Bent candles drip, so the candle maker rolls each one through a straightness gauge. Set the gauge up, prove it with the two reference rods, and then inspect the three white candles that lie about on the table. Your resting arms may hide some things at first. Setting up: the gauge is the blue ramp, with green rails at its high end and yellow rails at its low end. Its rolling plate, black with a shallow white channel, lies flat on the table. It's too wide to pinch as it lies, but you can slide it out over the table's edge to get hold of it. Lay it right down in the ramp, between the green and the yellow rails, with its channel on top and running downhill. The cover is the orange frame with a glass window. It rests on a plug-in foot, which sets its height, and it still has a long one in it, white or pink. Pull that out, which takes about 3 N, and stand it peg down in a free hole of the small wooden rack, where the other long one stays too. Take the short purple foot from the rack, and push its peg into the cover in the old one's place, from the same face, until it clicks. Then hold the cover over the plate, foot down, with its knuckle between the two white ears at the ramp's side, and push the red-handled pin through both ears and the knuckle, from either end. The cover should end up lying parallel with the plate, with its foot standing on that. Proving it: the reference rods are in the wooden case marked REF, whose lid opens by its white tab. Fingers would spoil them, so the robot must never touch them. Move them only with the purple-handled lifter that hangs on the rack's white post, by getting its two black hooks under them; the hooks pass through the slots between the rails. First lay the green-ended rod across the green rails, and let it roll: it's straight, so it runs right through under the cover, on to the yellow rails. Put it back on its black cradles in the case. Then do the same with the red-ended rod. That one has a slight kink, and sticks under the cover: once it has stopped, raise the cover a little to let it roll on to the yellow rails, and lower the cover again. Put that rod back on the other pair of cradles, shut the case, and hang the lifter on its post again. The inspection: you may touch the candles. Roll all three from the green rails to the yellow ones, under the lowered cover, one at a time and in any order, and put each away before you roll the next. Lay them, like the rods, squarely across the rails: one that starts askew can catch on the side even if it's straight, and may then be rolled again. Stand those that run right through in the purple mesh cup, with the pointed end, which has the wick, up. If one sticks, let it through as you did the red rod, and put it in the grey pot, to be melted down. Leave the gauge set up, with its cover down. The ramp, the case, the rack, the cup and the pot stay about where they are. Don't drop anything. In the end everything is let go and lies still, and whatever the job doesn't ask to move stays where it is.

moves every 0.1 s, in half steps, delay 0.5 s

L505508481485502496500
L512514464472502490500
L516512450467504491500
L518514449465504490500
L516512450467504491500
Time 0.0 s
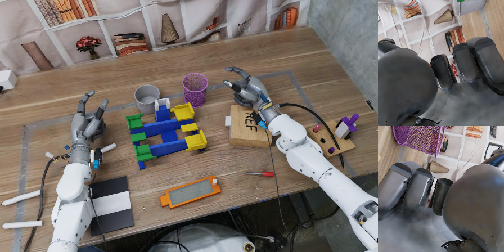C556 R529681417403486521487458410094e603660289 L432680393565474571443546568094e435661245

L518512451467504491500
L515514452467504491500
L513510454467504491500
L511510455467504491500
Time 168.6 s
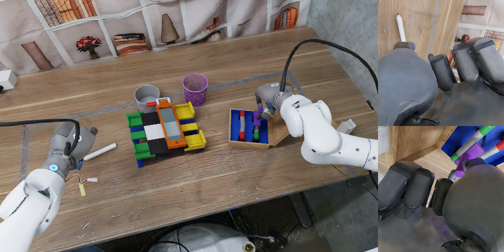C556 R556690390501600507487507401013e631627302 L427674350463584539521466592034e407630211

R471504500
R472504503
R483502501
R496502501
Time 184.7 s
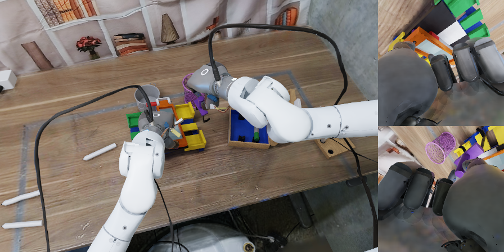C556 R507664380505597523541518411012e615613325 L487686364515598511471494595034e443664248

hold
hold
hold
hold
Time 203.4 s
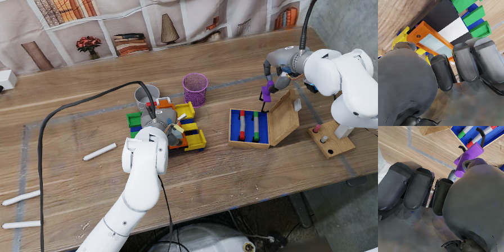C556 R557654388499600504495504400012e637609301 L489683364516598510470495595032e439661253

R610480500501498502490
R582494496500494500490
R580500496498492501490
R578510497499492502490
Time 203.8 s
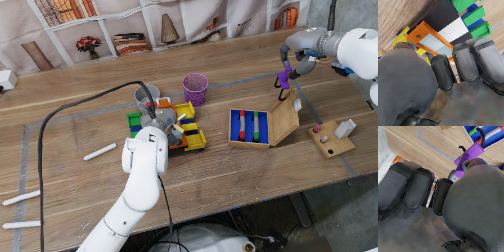C556 R568641388500600506506506400012e642610290 L489683364516598510470495595032e439661253

R578522497500494500490e508504465
R574528496500492500490e509496467
R572540495498494499490
R566550496498496501490
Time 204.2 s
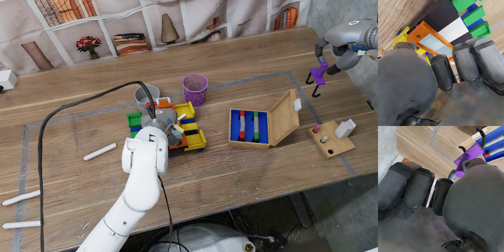C556 R588637387500600507512507401012e643621279 L489683364516598510470495595032e439661253

R559554496498494501490
R536532498
R534534497500498500490
R540546497500494500490
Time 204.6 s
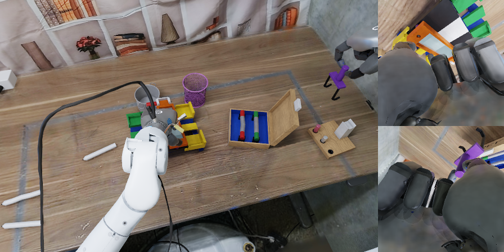C556 R602641386499600507518507402012e644623274 L489683364516598510470495595032e439661253

R552562494498496501490
R532540497
R530540496498496501490
R538548496500492500490
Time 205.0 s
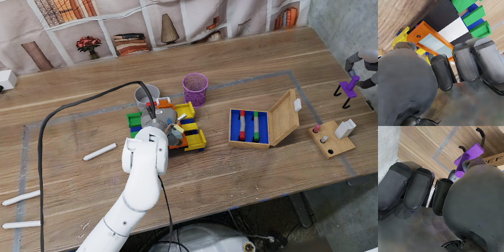C556 R611649385499600507522507403012e644625271 L489683364516598510470495595032e439661253

R551560496
R530536498498498501490
R521534498e501494504
R521538500500496500490
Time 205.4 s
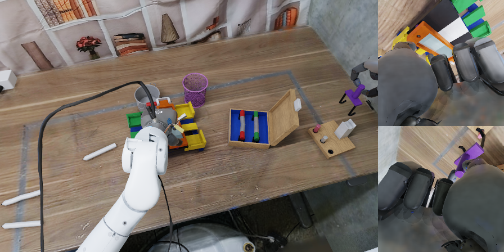C556 R619657385498600506524507403012e643627270 L489683364516598510470495595032e439661253

R524548494
R518538497498498499490
R506528500
R502524501
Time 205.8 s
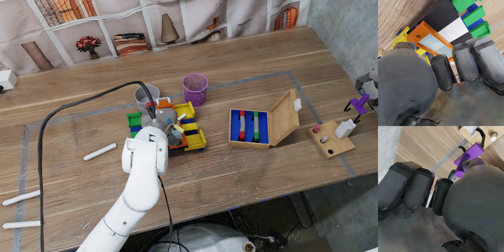C556 R626666384498600507528507404012e643627271 L489683364516598510470495595032e439661253

R498522499
R498520499
R498518499
R498516499
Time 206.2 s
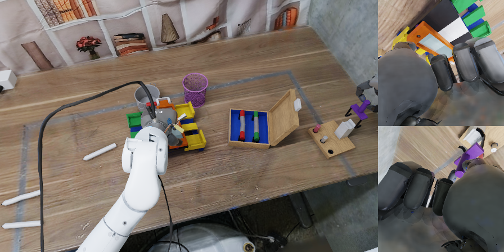C556 R630674384499600506530506405012e643626272 L489683364516598510470495595032e439661253

R498516499
R498514499
R500508500
hold
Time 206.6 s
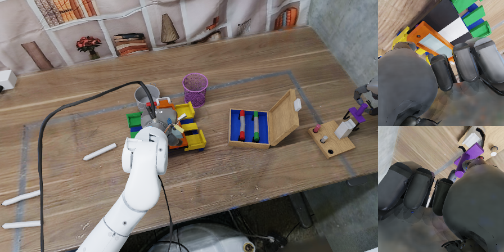C556 R630678384499600506530506405012e642628272 L489683364516598510470495595032e439661253

hold
hold
hold
hold
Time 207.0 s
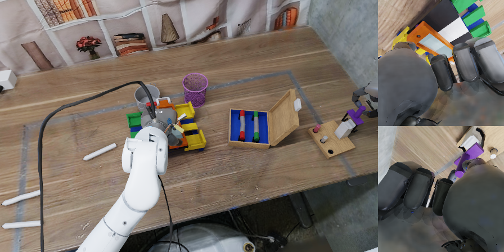C556 R630680384499600506530506405012e642629272 L489683364516598510470495595032e439661253

hold
R500518500501498502490
R500536500501496504490
R501542498
R500538500
R498530501
R498528499
R498514499501498502528
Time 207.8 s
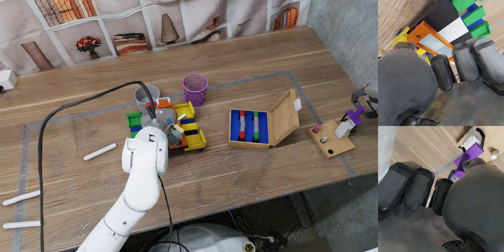C556 R630682384498600507532507405012e642629273 L489683364516598510470495595032e439661253

R498506499499500502528
R499500502500500500519
hold
hold
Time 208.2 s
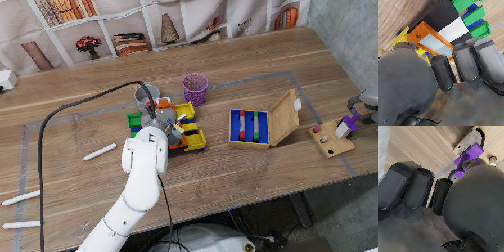C556 R631689384497600506532507406012e641631274 L489683364516598510470495595032e439661253

hold
hold
hold
hold
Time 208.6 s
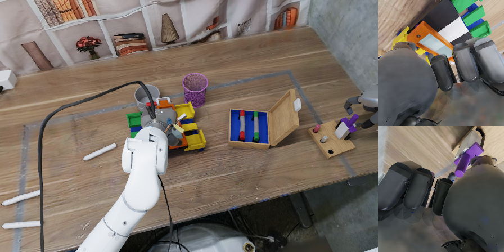C556 R630691384496600507532508406036e640631274 L489683364516598510470495595032e439661253

R501482498
R501464498
R502454499
R505456497
R504474499
R504492499
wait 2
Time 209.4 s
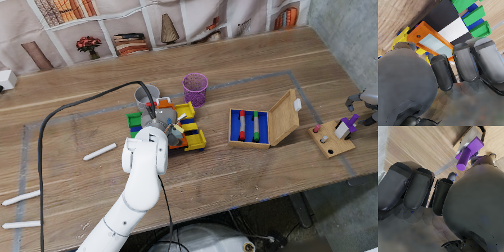C556 R630686384496600507533508406036e641630274 L489683364516598510470495595032e439661253

hold
hold
R494476500500502506500 L472494511498496508500
R487454501499504512500 L446486522496494513500
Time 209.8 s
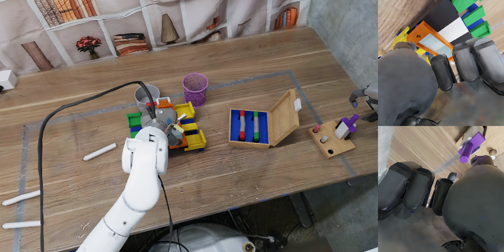C556 R630682384496600507533508406036e642628274 L489683364516598510470495595032e439661253

R489444501501504513500 L433480533495494517500
R496466501 L454484522499496512500
R487482501499502510505 L454484522498496514500
R473484499498504520505 L442486521495494519500e473466538
R473486499499506525500 L430478528494492521500e469460545
R484496498498504514500 L455482521498496514500
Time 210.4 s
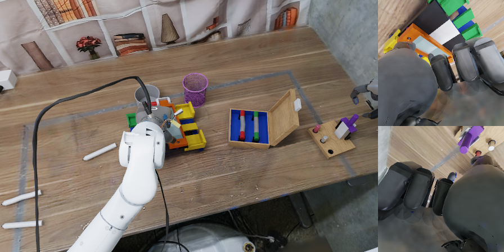C556 R628676383490599507531509405036e642628273 L483682366510599508468496595032e437659256

R478492498499504518500 L455484512497494520505
R461480499500506531500 L441488504490492528505
R473492499498504522500 L454484508494494521500
R477496500499504518505 L425492508496492530500e427350569
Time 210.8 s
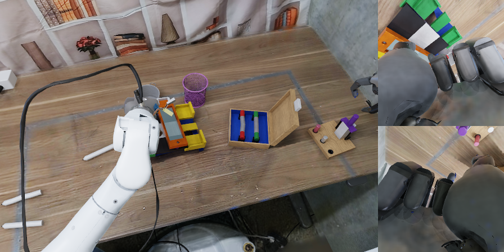C556 R624670384479597508527513405039e642628272 L472679370499600505464495593032e433654262

R470488502499508527505 L421506507495492532500e461376558
R471490500499506525500 L438508505495494526500
R473496499498504520500 L446518508498496520500
R473494501498504522500 L451540505498496514500
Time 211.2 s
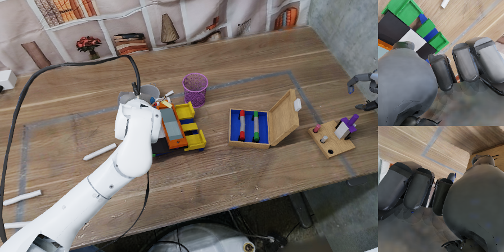C556 R619666384465593509522517404039e642630271 L467678371490599500462496592036e426645270

R473492501497506524500 L451560497494496513500e502500501
R483496501500504516500 L469544493495496509500e501494504
R482498499500504516505 L469536498496498507500
R477494502498504520505 L463542504497498510500
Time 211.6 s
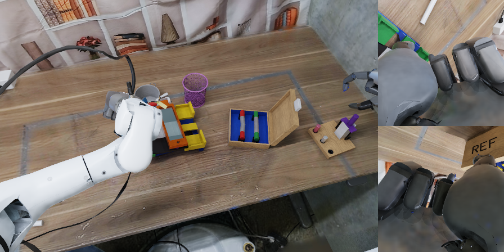C556 R614664384449586510514520403043e640634269 L453680372471596495458492590036e416622281

R473496501497504524500 L451560497495496511500
R483498501498504516500 L473546494496498507500
R483500501498504516500 L473544494496496507500
R479496502500506521500 L465550498497496510500e512510508
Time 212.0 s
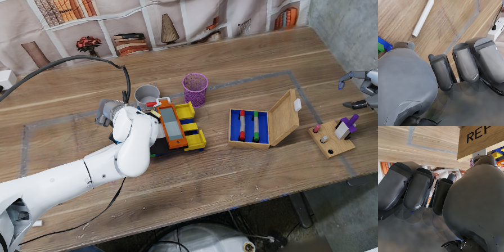C556 R609663384438577511508520402044e638638267 L444689372464593492456491589036e416622281

R475502501497506524500 L456564494495496511500e513512506
R481500501498502516500 L472540496496498507500
R479502502498504520500 L490514499
R472500505497508532500
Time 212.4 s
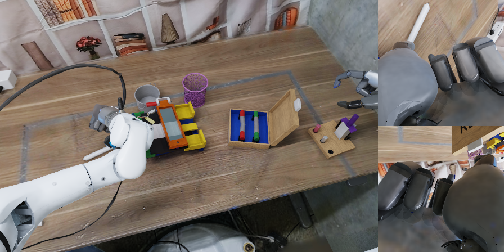C556 R606662384428568512502520402047e636641265 L437697372458590489455490589036e417624280

R464512502494508538506 L502502501
R463512504495508538506 L502502499
R465514505495508538500
R467518505493508540500
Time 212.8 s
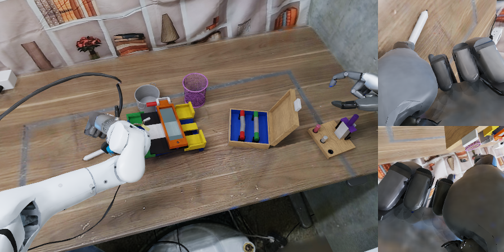C556 R602661385419557514496518402047e633645263 L430706372454588486453489588036e419626281

R469522506493508540500
R470524504494508538500
R481514503496506522500e479516494
R487516503497502510500
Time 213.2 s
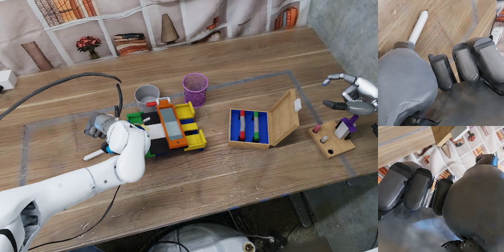C556 R596662385408535518486513402052e627652261 L430706372454588486453489588036e419626281

R489516501498500506500 Le502492507
R489520501498502508500 Le502490509
R491516502498502506500 L500496506
R491514502498500506500 L500494506
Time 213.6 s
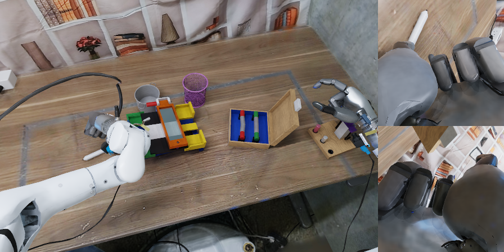C556 R591666386403511522478504403052e619659259 L430706372454588486453489588036e419626281

R493512504 L499496504
R491514504501502504500 L497498503
R493510502 L497498503
R496506501 L498498501
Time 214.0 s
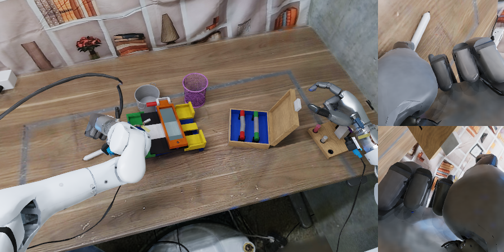C556 R589669386403507523477502403052e616660259 L430706371454588486453490588036e419625281

hold
L498498501
L497498503
L497498503
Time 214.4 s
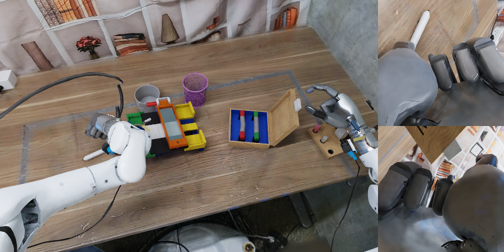C556 R587671386403504524476501403052e614661260 L430706371454588486454490588036e419625282

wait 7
R494512500
R489520503
R489522503
R495510503
R495510503
R493510502
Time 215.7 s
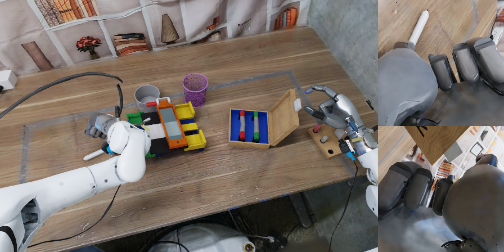C556 R587672386403504524476501403052e614662261 L430706372454588486453489588036e419625282

R493514502
R493512502
R493512502
R496508501
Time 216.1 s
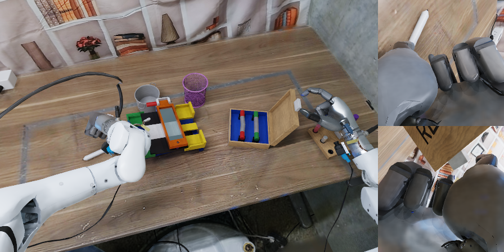C556 R585675387403504524476501403052e612663262 L430706372454588486453489588036e419625282

R498504501499500502495
R500500500499500502495
R500500500500500500495
R500500500500500500495
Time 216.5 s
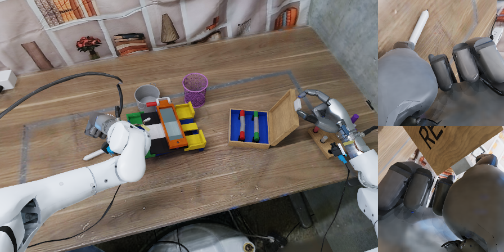C556 R584678387403504524476501403052e611663264 L430706372454588486453489588036e419625282

R500500500500500500495
R500498500500500500495
R500498500500500500495
R500498500500500500495
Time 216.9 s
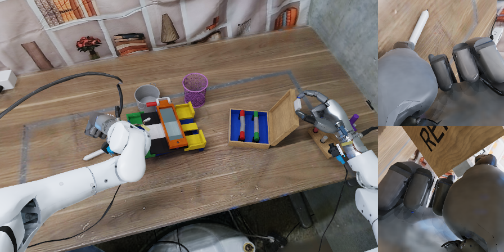C556 R583679387403503525475501403048e610664264 L430706372454588486453489588036e419625282

R500500500498500499495
R500500500498500499495
R501502498500498500495
R501502498500498500495
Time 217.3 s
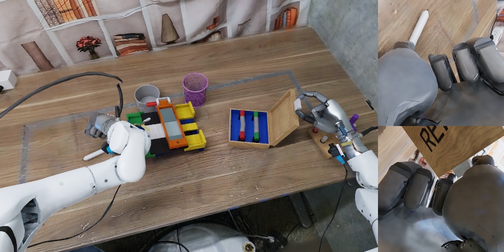C556 R583679387403503525475501403039e610664264 L430706372454588486453489588036e419625282

R500502500500500500495
R500502500500500500507
R500502500
R500502500
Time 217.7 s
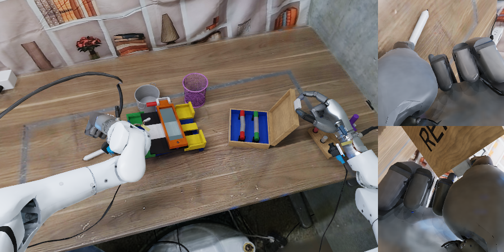C556 R583679387403503525475500403034e610664264 L430706372454588486453489588036e419625282

R502502499
R501500498
R500500500
R481494501499500483500
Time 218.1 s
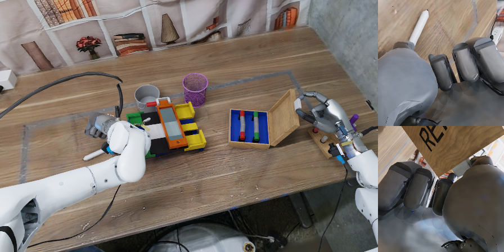C556 R583679387403503524476501403034e610663264 L430706372454588486453489588036e419625282

R462488504497500468500
R454488500494500461500
R453490497494500461500
R453494497494498461500
R451498499494498461500
R449502498494500461500
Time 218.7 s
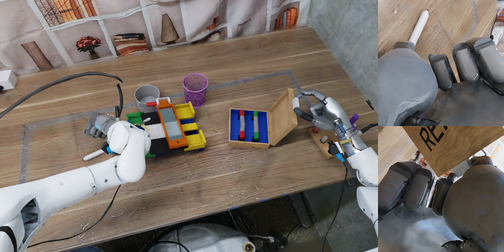C556 R582678388403507525475502403034e611663263 L430706372454588486453489588036e419625282

R449504498494500463500
R449508498494498463500
R446512499494498463500
R446516499494498463500
